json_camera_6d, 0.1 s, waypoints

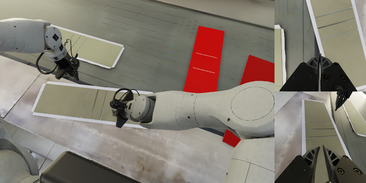R -107 76 783, -56 5 82, 30 -92 26, 15. L -291 -64 858, 19 55 81, -37 81 -45, 0. Camera 771, 0 -49 -87
{"right": {"position": [-0.107, 0.076, 0.783], "rotation": [-0.768, -0.399, -0.500, 0.304, -0.916, 0.263], "gripper": 0.015}, "left": {"position": [-0.291, -0.064, 0.858], "rotation": [0.907, 0.215, -0.362, -0.373, 0.809, -0.455], "gripper": 0.000}}

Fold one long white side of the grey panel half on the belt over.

{"right": {"position": [-0.098, 0.102, 0.788], "rotation": [-0.833, -0.245, -0.495, 0.124, -0.956, 0.265], "gripper": 0.016}, "left": {"position": [-0.290, -0.064, 0.857], "rotation": [0.907, 0.215, -0.363, -0.373, 0.809, -0.454], "gripper": 0.000}}
